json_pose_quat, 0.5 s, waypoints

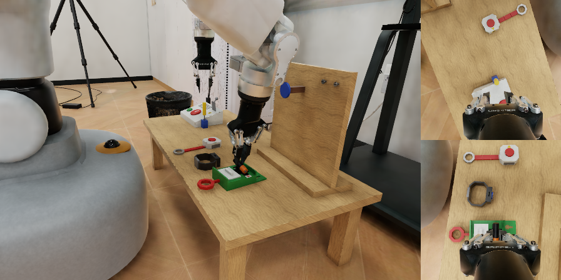R 472 -208 265, -2 24 -97, 100 8 0, 13. L 545 197 360, 0 1 -100, -95 31 0, 33. Camera 162 -740 559, 37 85 -36, 92 -40 0
{"right": {"position": [0.472, -0.208, 0.265], "rotation": [0.088, -0.673, -0.730, -0.080], "gripper": 0.013}, "left": {"position": [0.545, 0.197, 0.360], "rotation": [0.002, -0.586, 0.810, 0.002], "gripper": 0.033}}

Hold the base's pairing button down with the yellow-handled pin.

{"right": {"position": [0.473, -0.211, 0.254], "rotation": [0.087, -0.673, -0.730, -0.080], "gripper": 0.000}, "left": {"position": [0.539, 0.185, 0.301], "rotation": [0.001, -0.586, 0.810, 0.003], "gripper": 0.022}}
